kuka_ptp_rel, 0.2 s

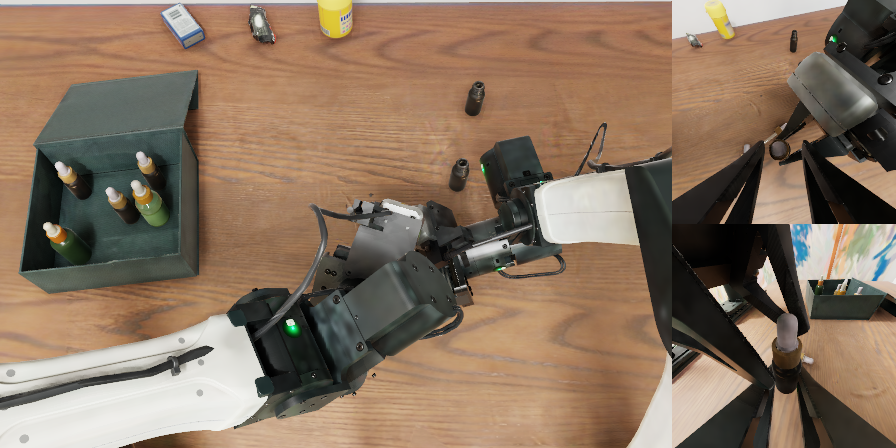R joints 15 111 49 -21 -73 -82, 245 -15 84, -22 93 -28, 98 22 -2, 22. L joints -62 82 43 -14 -32 -33, 240 -15 133, 71 -22 -67, -30 -95 -1, 39. Camera 6 -4 711, 44 7 -90, 5 -100 -5

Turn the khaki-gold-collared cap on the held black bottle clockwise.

R: GRIP(10.4)
L: PTP_REL {A1 -0.03, A2 -0.05, A3 0.08, A4 -0.09, A5 -0.01, A6 -0.02}
L: GRIP(37.7)
